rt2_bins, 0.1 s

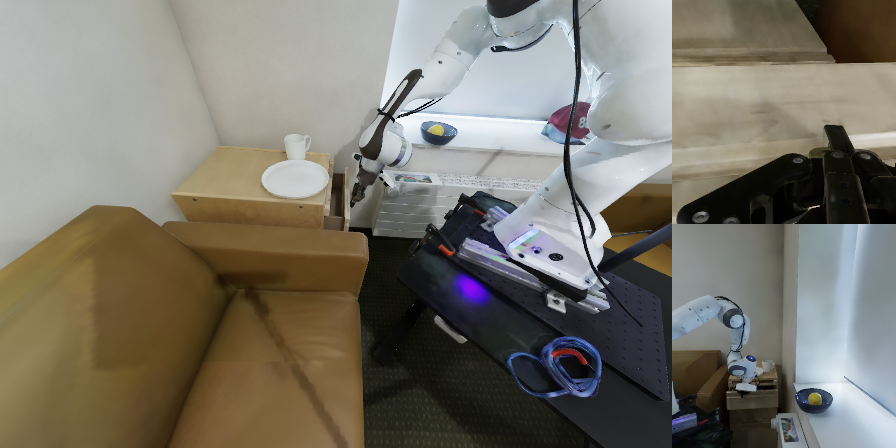R 523 110 109, 7 40 -91, -73 64 23, 0. Camera 95 635 674, 49 -50 -72, -67 -74 6

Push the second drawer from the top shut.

0 133 133 128 129 128 128 255
